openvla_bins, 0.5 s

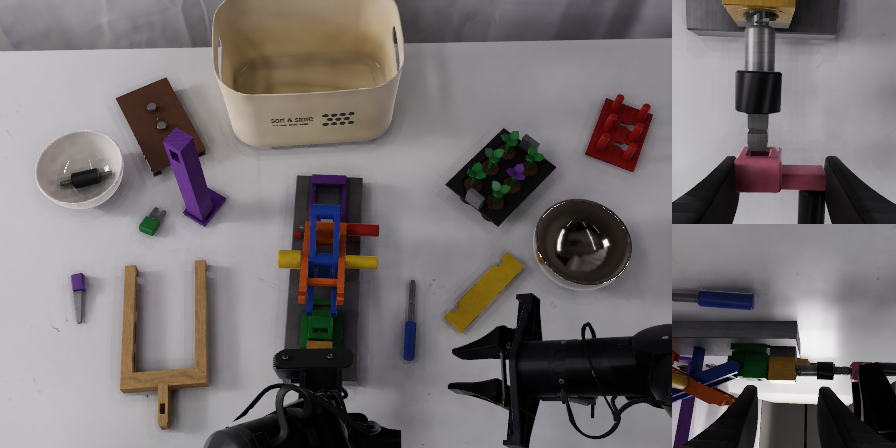R 144 163 889, -76 14 63, -18 89 -41, 32. L -12 241 896, 4 27 96, 100 0 -4, 45. Camera 968, 0 -45 -89

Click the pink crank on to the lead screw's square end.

128 128 128 128 128 128 84 129 120 132 128 128 128 0
